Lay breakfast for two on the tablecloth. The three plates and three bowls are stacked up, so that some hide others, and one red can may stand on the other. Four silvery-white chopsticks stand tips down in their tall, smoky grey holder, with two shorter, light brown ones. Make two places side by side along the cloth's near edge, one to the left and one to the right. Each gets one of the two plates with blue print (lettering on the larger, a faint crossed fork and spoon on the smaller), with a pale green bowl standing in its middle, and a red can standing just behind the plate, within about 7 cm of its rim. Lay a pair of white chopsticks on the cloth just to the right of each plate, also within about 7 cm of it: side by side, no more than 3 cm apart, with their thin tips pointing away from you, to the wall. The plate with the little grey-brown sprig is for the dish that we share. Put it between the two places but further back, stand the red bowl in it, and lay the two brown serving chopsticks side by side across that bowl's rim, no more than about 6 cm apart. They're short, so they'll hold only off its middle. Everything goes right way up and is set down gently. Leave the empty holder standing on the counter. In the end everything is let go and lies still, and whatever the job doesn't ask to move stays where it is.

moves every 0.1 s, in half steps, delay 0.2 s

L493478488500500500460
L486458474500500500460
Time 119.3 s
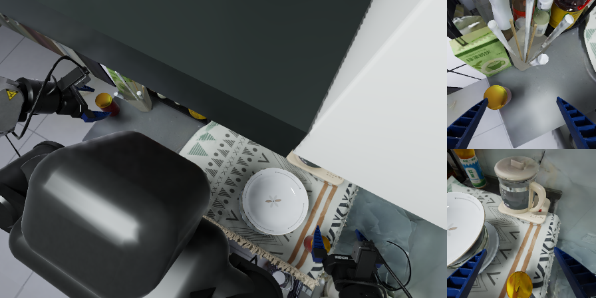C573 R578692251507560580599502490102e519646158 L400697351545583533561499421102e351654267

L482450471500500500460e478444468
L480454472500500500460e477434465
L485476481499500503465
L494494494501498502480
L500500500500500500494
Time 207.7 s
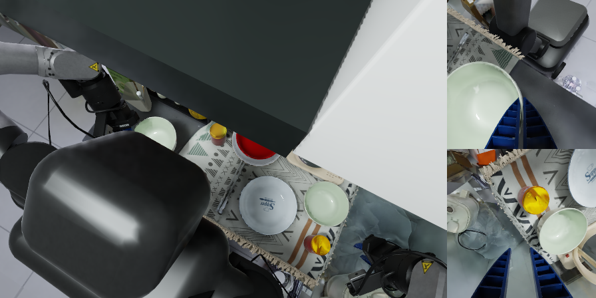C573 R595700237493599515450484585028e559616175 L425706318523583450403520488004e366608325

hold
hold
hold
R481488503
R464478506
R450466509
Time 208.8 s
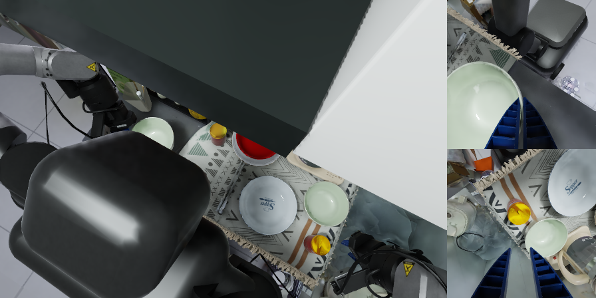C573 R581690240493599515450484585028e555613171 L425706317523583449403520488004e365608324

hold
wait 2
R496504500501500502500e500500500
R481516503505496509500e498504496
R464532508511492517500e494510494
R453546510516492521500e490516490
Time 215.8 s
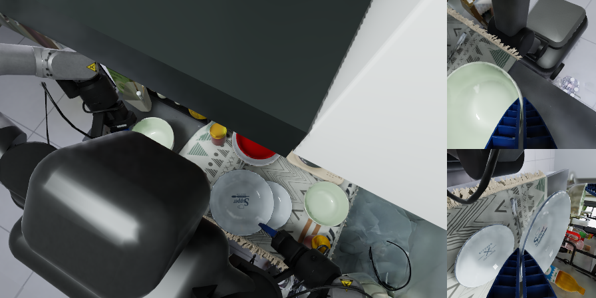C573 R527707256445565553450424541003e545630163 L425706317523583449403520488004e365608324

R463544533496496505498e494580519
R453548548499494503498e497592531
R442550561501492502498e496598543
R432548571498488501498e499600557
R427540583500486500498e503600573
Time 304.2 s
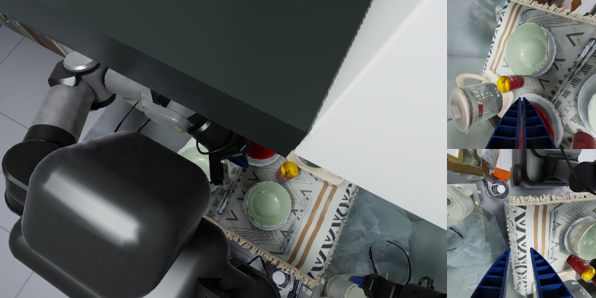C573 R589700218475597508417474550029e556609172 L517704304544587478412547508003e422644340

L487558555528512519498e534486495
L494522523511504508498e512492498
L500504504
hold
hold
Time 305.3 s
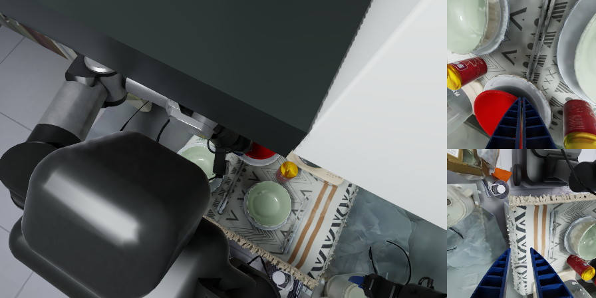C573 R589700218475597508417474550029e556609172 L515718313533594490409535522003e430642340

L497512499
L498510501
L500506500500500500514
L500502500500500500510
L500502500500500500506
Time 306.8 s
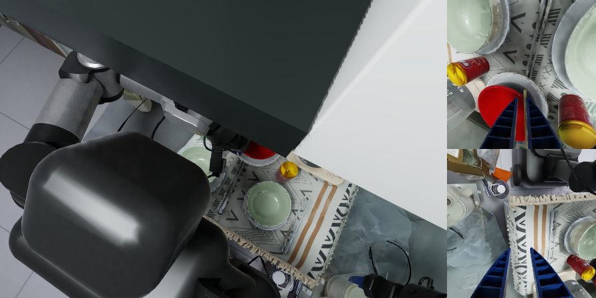C573 R589700218475597508417474550029e556609172 L513709313533594490409535522012e428638341

L500490500
hold
hold
L496496497496500500500e496502500
L490490485486496499500e482510501
L482482471471490497500e462522502
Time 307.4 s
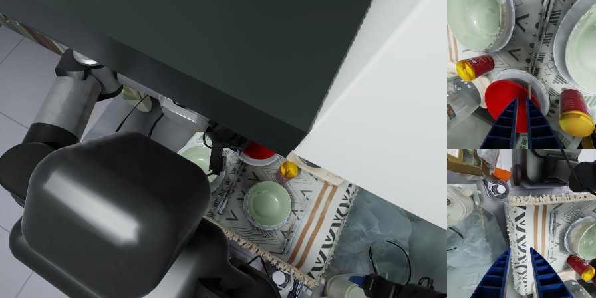C573 R589700218475597508417474550029e556609172 L512705312534593488409536521012e424638342

L474472460459488495500e444534501
L466458457452484492500e426540497
L460442460446480488500e411544491
L455426467442480486500e400542484
L448414483442478486500e391536475
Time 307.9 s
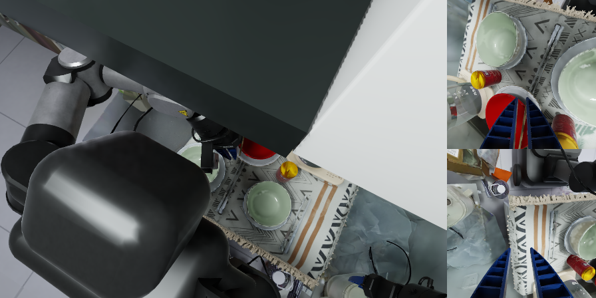C573 R589700218475597508417474550029e556609172 L504694302543579456411545493012e409644340

L441404496446476484500e386528466
L437400505451476481500e381518457
L431400510456476483500e385504451
L429404511462478484500e393492449
L431410508467482486500e403480448
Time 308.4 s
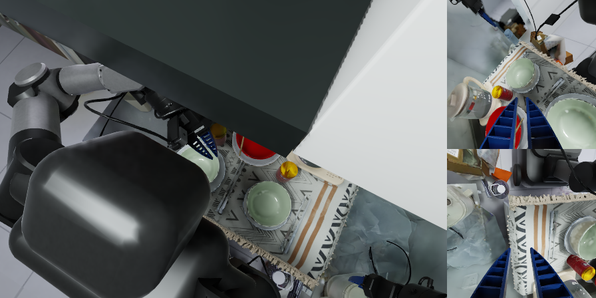C573 R589700218475597508417474550029e556609172 L488669300563546438423546456012e383648331

L436420503474484489500e416472450
L444430498480488493500e430466454
L453440493484492495500e445466461
L464452492486494496500e459468470
L476466493492496498500e470474478
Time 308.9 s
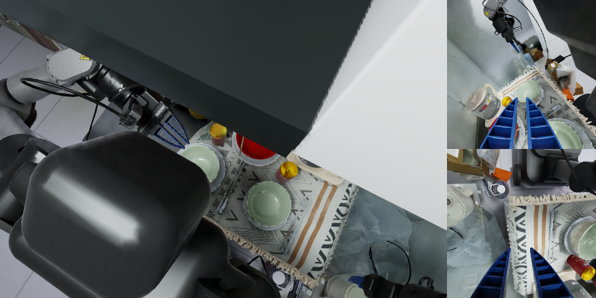C573 R589700218475597508417474550029e556609172 L474650300573527437432541439012e365643321

L485482494496498500500e483484486
L494492497e493494495
hold
hold
hold
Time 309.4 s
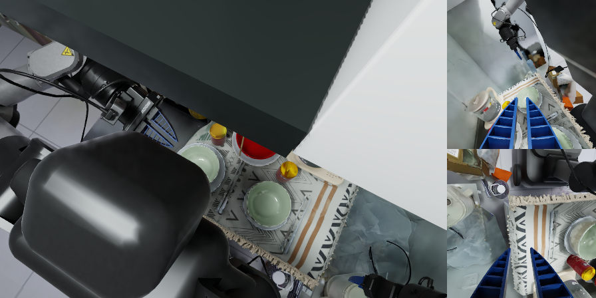C573 R589700218475597508417474550029e556609172 L472646299574524438434540437012e360641317

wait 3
L503502519499492498500e499510494
L509510570495474498500e497536477
L506524645487448498500e496570454
L476546708479424500500e494592426
L424580746466404505500e496600395
L356622746455392509500e500594373
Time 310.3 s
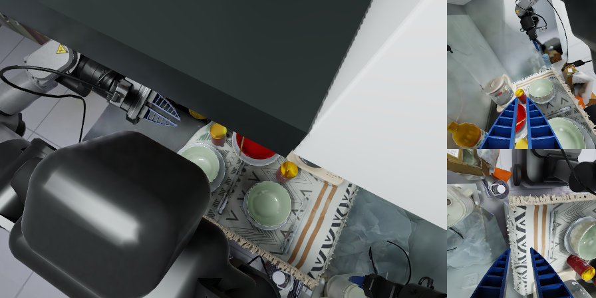C573 R589700218475597508417474550029e556609172 L471651325591520463458534416012e360651307

L296658708447390511500e505576361
L267670642447398511500e510554367
L283652574453418510500e513534389
L352602525469448505500e512518430
L439542506488480502500e507508471
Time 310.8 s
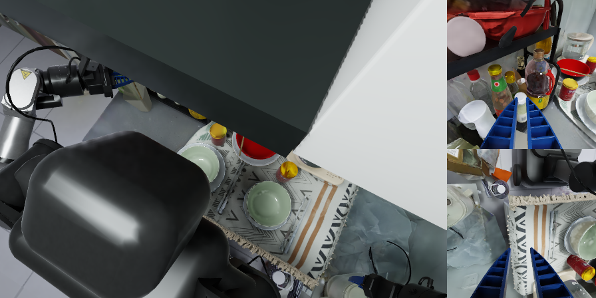C573 R589700218475597508417474550029e556609172 L424688370587531537542493409012e360668282

L488508499
hold
hold
hold
hold
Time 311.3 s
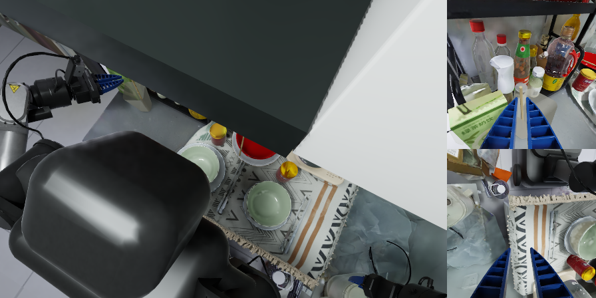C573 R589700218475597508417474550029e556609172 L417693370583534543549488414012e362670275

L508506507
L518510513
L524510514
L524510514499498498505
L524512514499498498505
L525512512
L519508510
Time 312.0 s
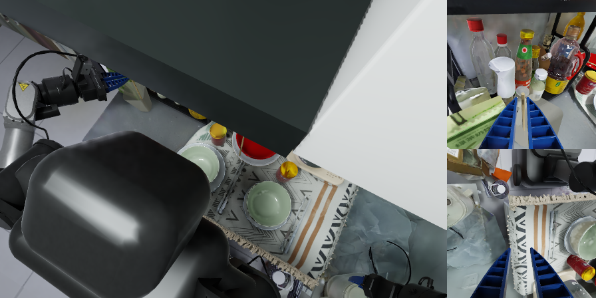C573 R589700218475597508417474550029e556609172 L422695374583534544550488414016e363672277

L515506506
L508504502500500500483
L504502500500500500483
L503500501502500499494
hold
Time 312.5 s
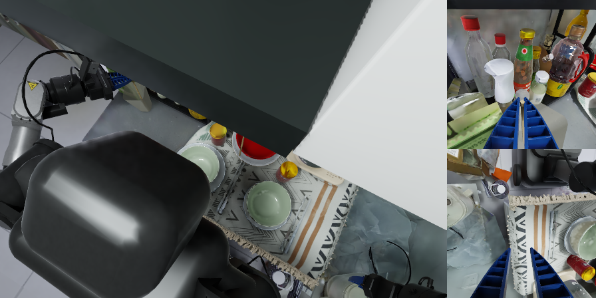C573 R589700218475597508417474550029e556609172 L424697375583534544550488414003e364673279

hold
hold
L498484496
L498468492
L494436485508500498497
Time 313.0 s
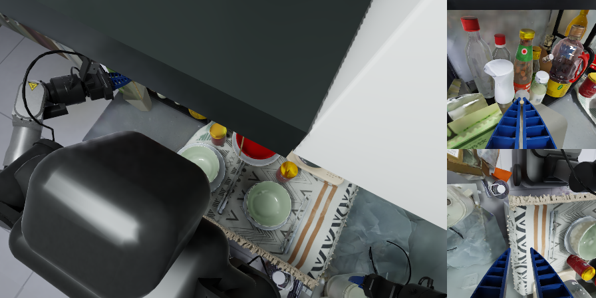C573 R589700218475597508417474550029e556609172 L425696375583533544550487414003e364672278

L493412479514500497497
L490394473518498495497
L489386472518498495497
L489384472518498495497
L489384472518500495497
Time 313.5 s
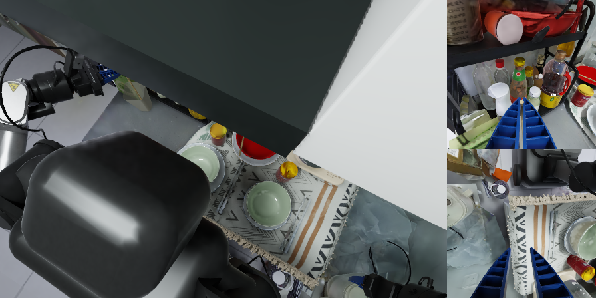C573 R589700218475597508417474550029e556609172 L423670369584524548550496414003e360668272

L485390465513500495497
L480396459511500499497
L480422463
L481444469
L490474482
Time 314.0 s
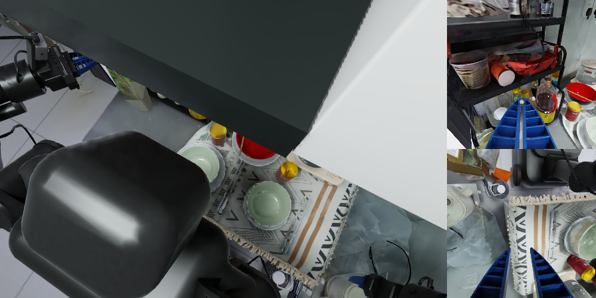C573 R589700218475597508417474550029e556609172 L419646361585517550551501414003e357664268

L497492495
hold
hold
L505502497e499500503
L520506498497506499497e501506511
L542508498496512497497e507514526
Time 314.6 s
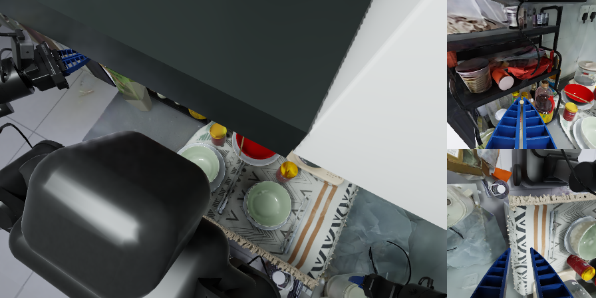C573 R589700218475597508417474550029e556609172 L418643359585517550551502414003e356663268

L563510495495516496497e512522539
L585512488497522495497e518528550
L604512482498528496497e524530562
L618508475496532497497e528530573
L631502461499536498497e536528583
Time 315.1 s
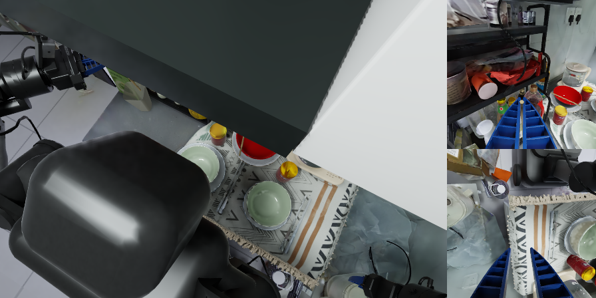C573 R589700218475597508417474550029e556609172 L435646357592516536537497407003e360667277

L639500450503540501497e543524588
L641498437506542506497e550516596
L641496424507544510497e554508600
L634494412511544512497e561500601
L625498403515544515497e567490598
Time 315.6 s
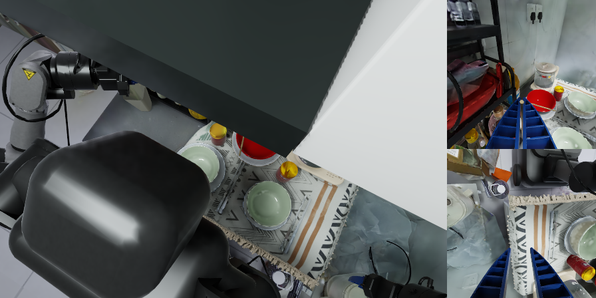C573 R589700218475597508417474550029e556609172 L469647344598519503504498400003e371672299

L612502396520542516497e567480595
L598508395524538519497e569470590
L581514397528534521497e571460585
L567522405533532523497e570450578
L552528415535528522497e566444571
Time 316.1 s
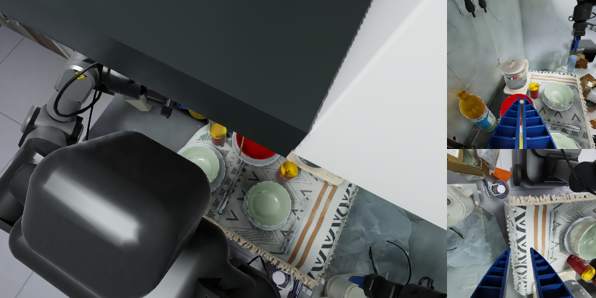C573 R589700218475597508417474550029e556609172 L498650317588539475467513406003e389665323

L539530429536524521497e563440562
L528534442536520519497e558436553
L520534457535516518497e552436545
L512534468535512518497e547436536
L507530480533510514497e541440530
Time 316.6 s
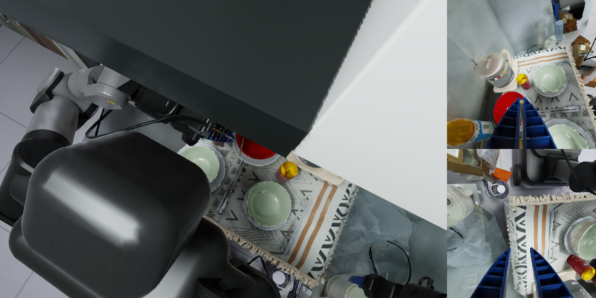C573 R589700218475597508417474550029e556609172 L506658303576560475449530419003e402653337

L505526488531508511497e532446521
L503522496525504509497e526454515
L500516500522504506497e520462512
L499512503516502505497e513472507
L499508503509502504497e507482505
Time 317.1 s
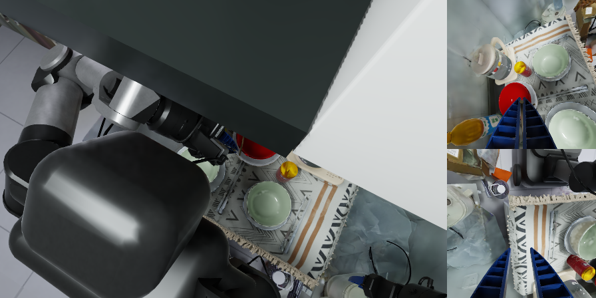C573 R589700218475597508417474550029e556609172 L507664300568572487442542431003e410641342

Le503492501
hold
hold
hold
hold
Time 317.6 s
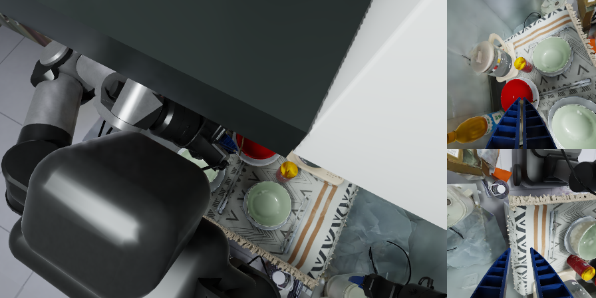C573 R589700218475597508417474550029e556609172 L507665301567573489441544433003e413637343

L503504501502500499497e502500499
L512514498505504502497e512500501
L524530494511512503497e525498500
L535548490516518505497e538496500
L540566490522520506497e546494498
L542580489527524508497e554492496
L537592493533528511497e558490494
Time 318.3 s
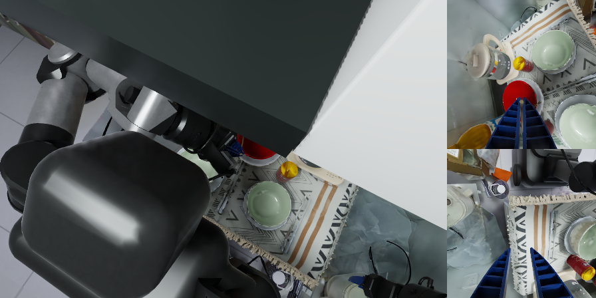C573 R589700218475597508417474550029e556609172 L514674300564576491433550445003e419637343

L530602502539532513497e561488490
L524606510542534511497e558486489
L517604518545534512497e554484487
L507596526546534514497e551484486
L503584530542532511497e544484485
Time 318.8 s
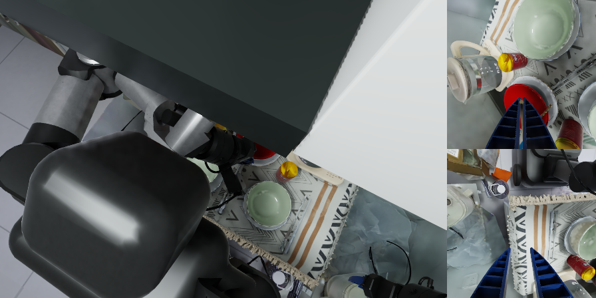C573 R589700218475597508417474550029e556609172 L522702303554584505417554491003e433633340

L499568532535528511497e535486488
L499550528528522510497e527490490
L501528518518514504497e517494493
L500510504507506501497e507498496
hold
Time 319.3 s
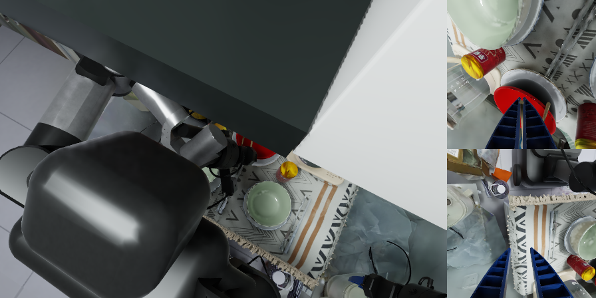C573 R589700218475597508417474550029e556609172 L522714309550585516414547519003e441631338

L503500496
L503500496
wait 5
L500512500
L499524498
L498524496
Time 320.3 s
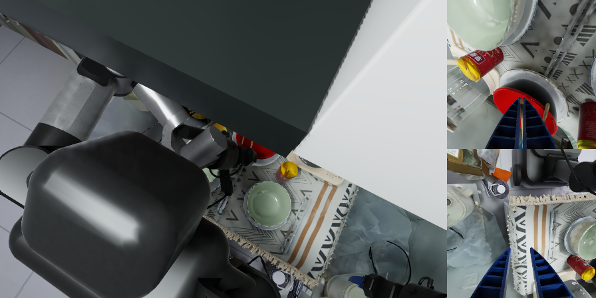C573 R589700218475597508417474550029e556609172 L522715309551585516414547520003e441631338

L499518498
L500514500
L497510499498500501514
L497504499498502501509
L498502501500500500506
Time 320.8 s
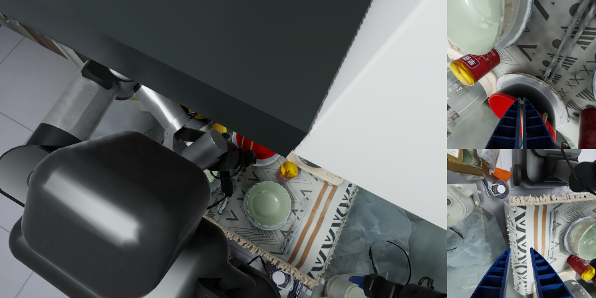C573 R589700218475597508417474550029e556609172 L522719309550585516414547520006e442634337

hold
hold
hold
L488480495
L480456493
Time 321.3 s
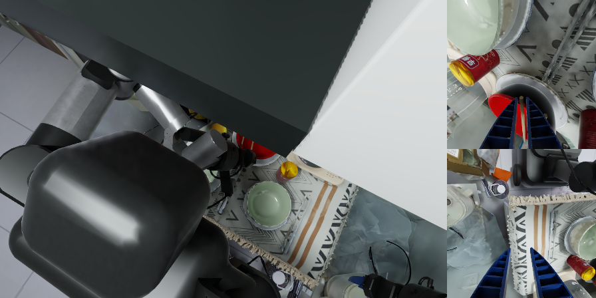C573 R589700218475597508417474550029e556609172 L522719309551585516414547520012e440632338

L472426499497504499500
L464412506496508500500
L469436510497506499500
L477466508497504499500
L473484505496506502500
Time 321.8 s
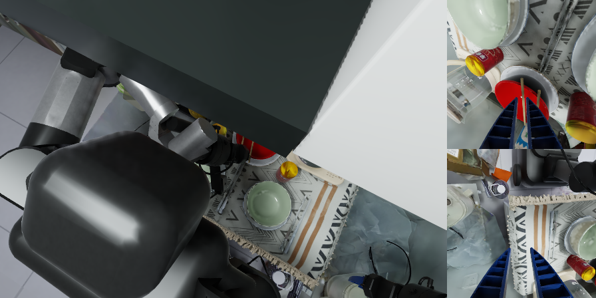C573 R589700218475597508417474550029e556609172 L515705309550586512415547522012e434624341

L475482509497506499500
L477482508497504499500
L476484506498504501500
L476484506497504499500
L476484506496504500500
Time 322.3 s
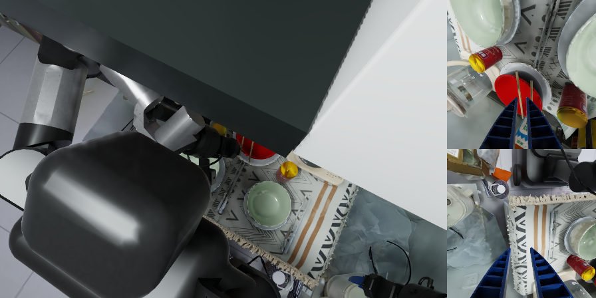C573 R589700218475597508417474550029e556609172 L508701310550586506415547525012e425618343

L485490506
L487488505500504500500
L480484504498506501500
L474484507496504500500
L475484509497504499500
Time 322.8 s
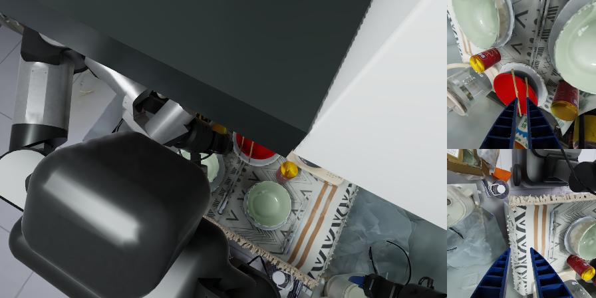C573 R589700218475597508417474550029e556609172 L503698310549587502416547528012e418614344

L474486507498504501500
L474484507496504502500
L474484507496504500500
L474484507497504499500
L484490504
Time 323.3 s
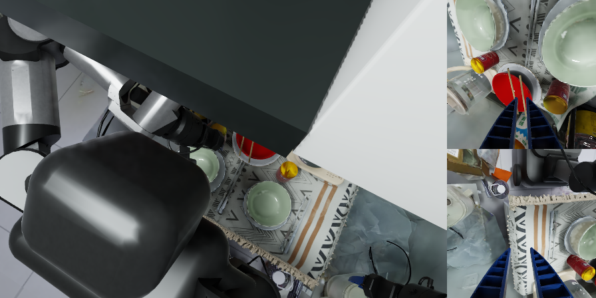C573 R589700218475597508417474550029e556609172 L496694312549587497417548530012e408610343

L484490504498502501500
L480488504498504501500
L474484507498504501500
L474484507496504502500
L474484507496504500500
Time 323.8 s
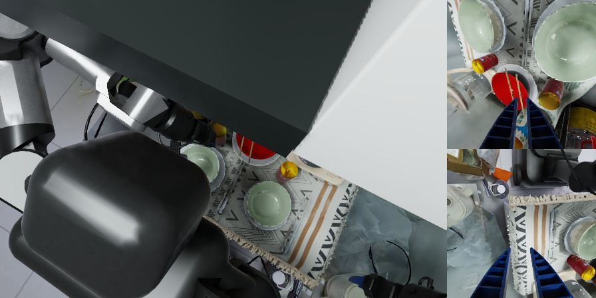C573 R589700218475597508417474550029e556609172 L491691313548588493418547532012e400606342

L475484509497504499500
L474486507498504501500
L476486506496504502500
L486490503
L486488508499502498500
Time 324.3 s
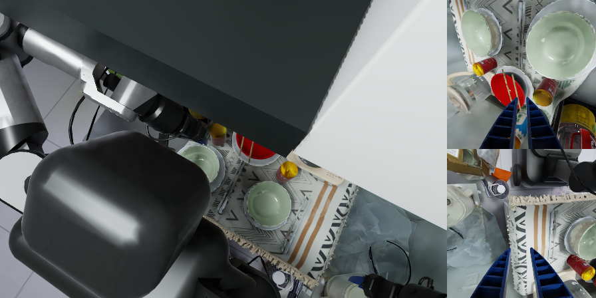C573 R589700218475597508417474550029e556609172 L485688314546588488419547534012e393604339

L481486506497504499500
L474484507496504502500
L475484509
L476484511497502499500
L476484506497504499500
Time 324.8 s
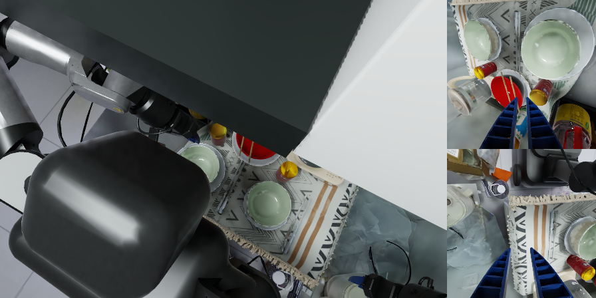C573 R589700218475597508417474550029e556609172 L479684315545588484420548536012e385602336

L475486509496504502500
L475486509496504502500
L486490508
L485490506498502501500
L479488507
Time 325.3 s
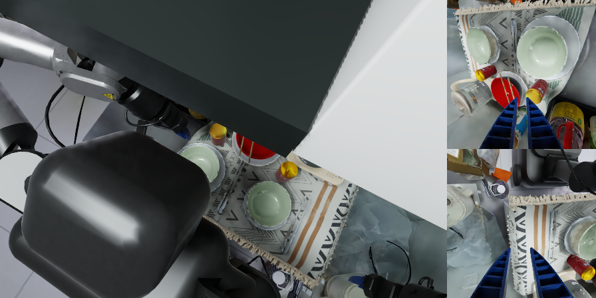C573 R589700218475597508417474550029e556609172 L474682316544587480421549538012e379601333

L474486512497502499500
L474486507496504500500
L475486509496504502500
L475484509498504501500
L475484509498504501500
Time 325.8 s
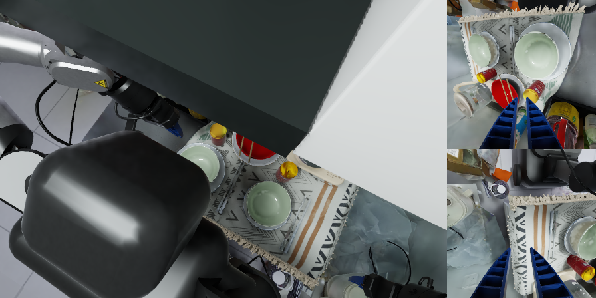C573 R589700218475597508417474550029e556609172 L468678317542587475423549540012e374601329

L475486509496504502500
L485490506
L485490506497500499500
L478488505497502499500
L473486510498502501500
